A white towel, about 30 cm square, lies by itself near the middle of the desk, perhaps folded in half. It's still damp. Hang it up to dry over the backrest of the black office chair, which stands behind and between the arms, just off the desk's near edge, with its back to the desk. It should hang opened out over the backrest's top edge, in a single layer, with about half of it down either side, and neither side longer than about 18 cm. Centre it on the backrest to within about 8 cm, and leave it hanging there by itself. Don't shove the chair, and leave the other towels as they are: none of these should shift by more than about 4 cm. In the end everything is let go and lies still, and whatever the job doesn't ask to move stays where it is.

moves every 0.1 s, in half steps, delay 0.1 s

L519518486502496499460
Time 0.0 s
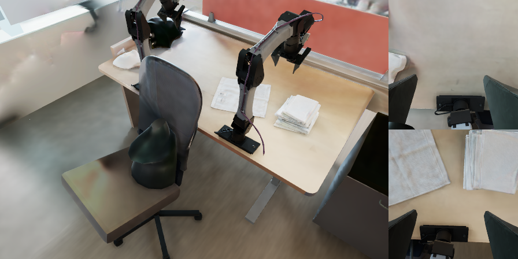C547 R601670506528589535577501436087 L461668618529588538579500439087

L539534472506494498460
L569556445511486495470
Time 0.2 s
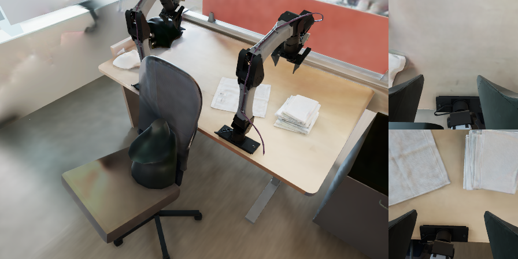C547 R601670506528589535577501436087 L465673617528589537579500438048

L581560428516478491492
L584568418517470490500
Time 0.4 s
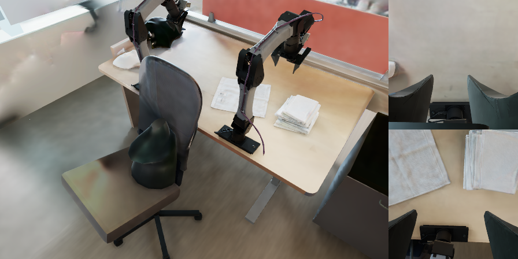C547 R601670506528589535577501436087 L474679611530587539578501437040

L583574427517462490500
L582578432518458491500
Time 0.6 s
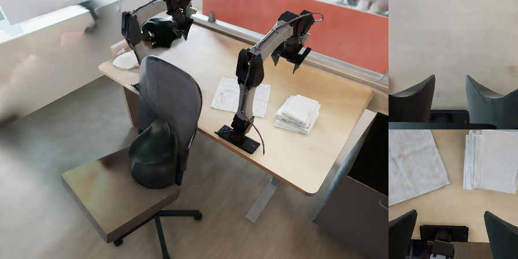C547 R601670506528589535577501436087 L482687602531585543579502439040

L582576440520456490500
L586574445521456487500
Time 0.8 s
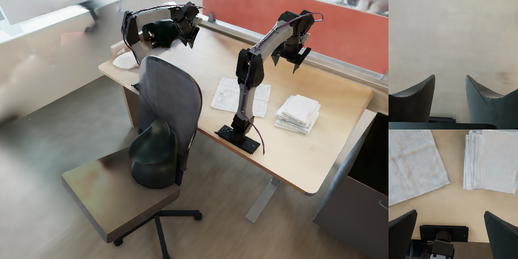C547 R601670506528589535577501436087 L490694595529583548583504444040

L591582448521456487500
L593584447522456489500
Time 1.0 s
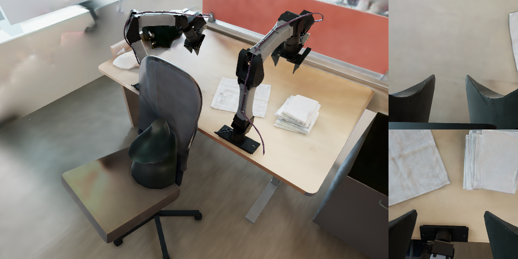C547 R601670506528589535577501436087 L498702588526580553586505450040

L596582445524458485500
L599580445524460482500
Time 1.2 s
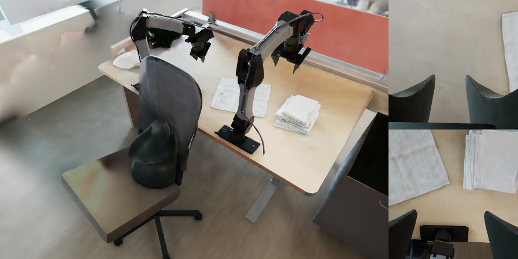C547 R601670506528589535577501436087 L505711582521578559589509456040

L604574446526460478500
L614570449521468475500
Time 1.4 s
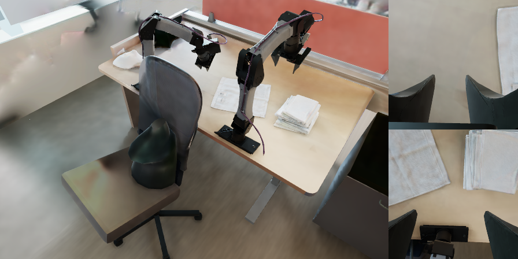C547 R601670506528589535577501436087 L512721576516575564592512463040

L618570448515478474500
L595556460511484477500
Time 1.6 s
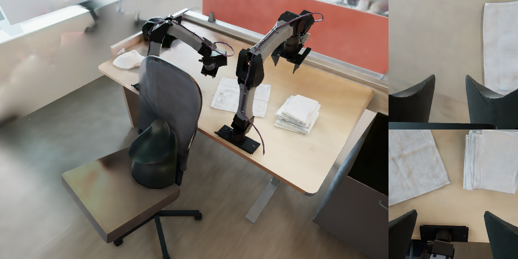C547 R601670506528589535577501436087 L520729570515572568594511469040

L575542470507490482500
L551512485505492484500
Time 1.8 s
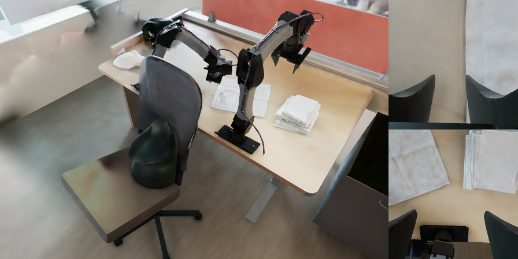C547 R601670506528589535577501436087 L524735567514571569595510471040

L536492496507496485500
L528482502506498488500
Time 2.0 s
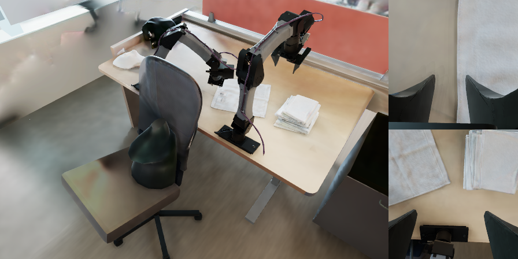C547 R601670506528589535577501436087 L526737567514571570596508472040

L526480501505498489500
L524482499505500489500
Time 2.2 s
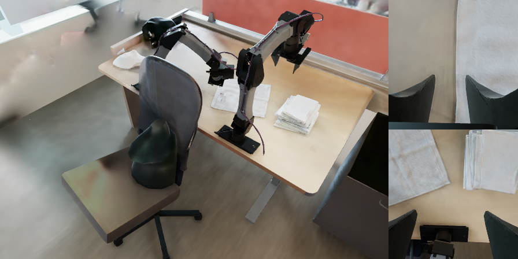C547 R601670506528589535577501436087 L526737567514570570596508473040

L523484501506500491500
L516488501505500494500
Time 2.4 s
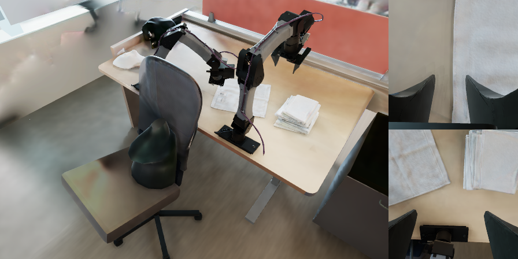C547 R601670506528589535577501436087 L528736567516569570596505473040

L510492500
L504498499
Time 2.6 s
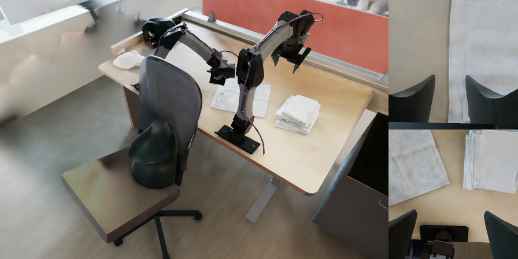C547 R601670506528589535577501436087 L529734567517568571596504473040

hold
hold
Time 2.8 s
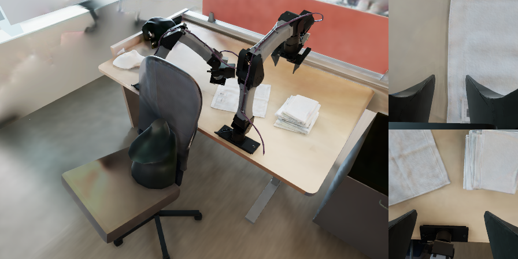C547 R601670506528589535577501436087 L529735567517568572596504473040

hold
hold
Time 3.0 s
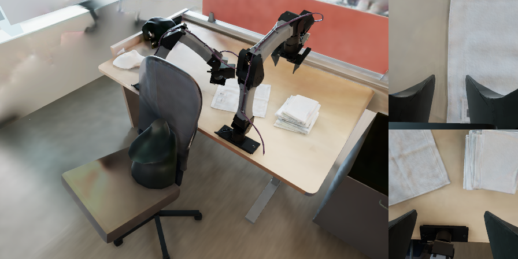C547 R601670506528589535577501436087 L529735567517568572596504473040

hold
L500510500
L500520500
L497538500
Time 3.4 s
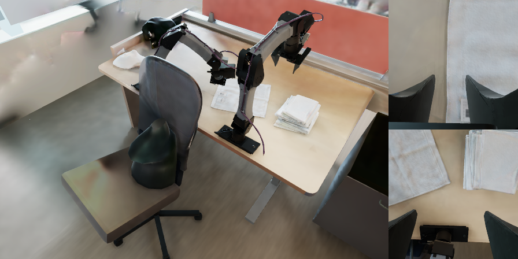C547 R601670506528589535577501436087 L530735567518568571596503473040

L490554500499502506500
L480554503499502508500
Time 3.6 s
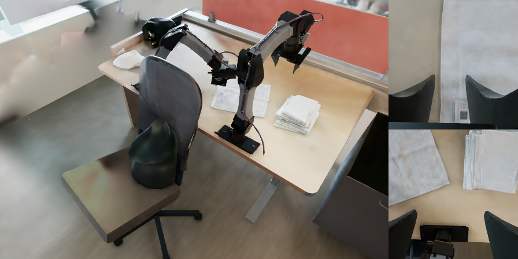C547 R601670506528589535577501436087 L532738566520567571596500473040

L472552503500500510500
L475536503500500510500
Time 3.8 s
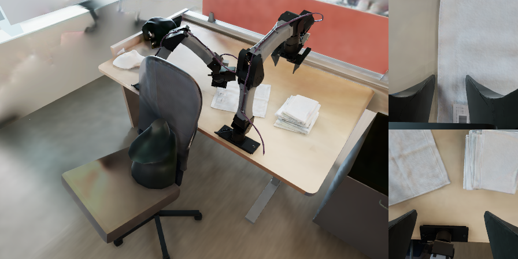C547 R601670506528589535577501436087 L532740566520567571596500473040

L475530503500500510500
L474530502498502511500
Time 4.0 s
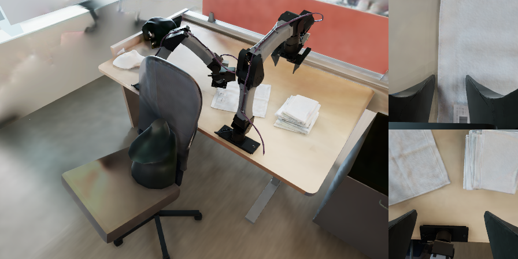C547 R601670506528589535577501436087 L532740566520567571596500473040

L474530502498502511500
L474530502498502511500
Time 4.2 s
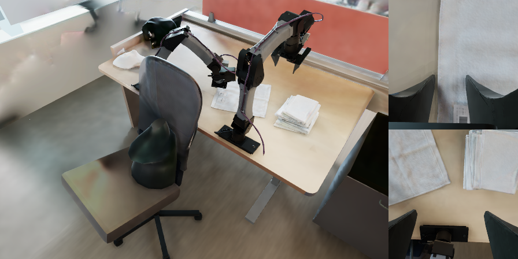C547 R601670506528589535577501436087 L532740566520567572596499473040

L474530502498502511500
L474528502497502512500
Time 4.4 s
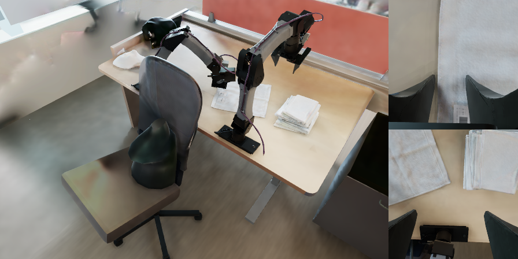C547 R601670506528589535577501436087 L532741566521566572596499473040

L474528502497500512500
L474528502497500512500
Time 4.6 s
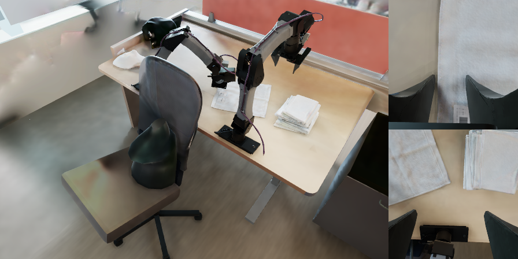C547 R601670506528589535577501436087 L532741566521566572596499473040

L474508502497500512460
L474490502497500512460
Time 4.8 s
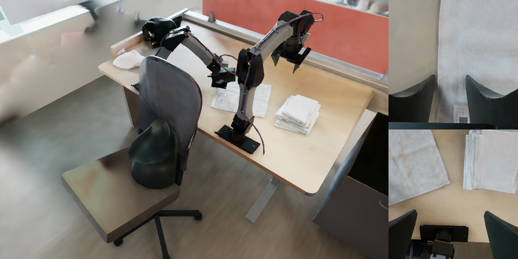C547 R601670506528589535577501436087 L532740567520565573596500473021

L479496498494502512480
L489496495494502505492
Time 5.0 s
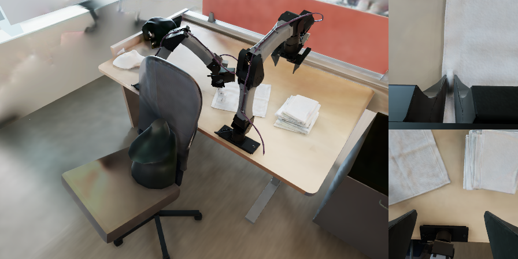C547 R601670506528589535577501436087 L530740567518566573596504473009

L495496494492502503492
L495496494492502503492
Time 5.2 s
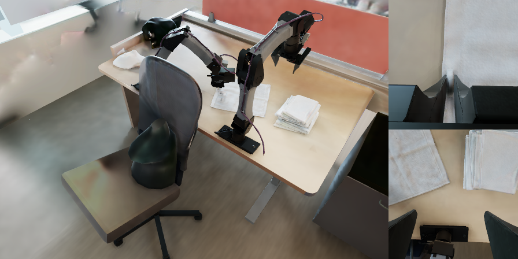C547 R601670506528589535577501436087 L530740567518566573596504473009

L496496495492502503492
L496494495492502503492
L496494495494502502492
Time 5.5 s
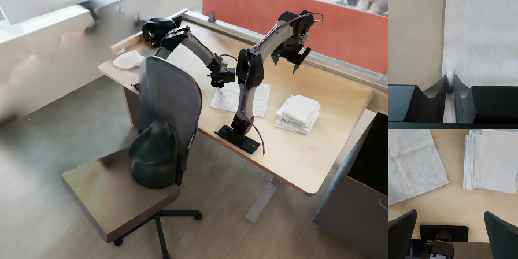C547 R601670506528589535577501436087 L529740567517566573596504473009

L498494494493502500492
L498494494494502499492
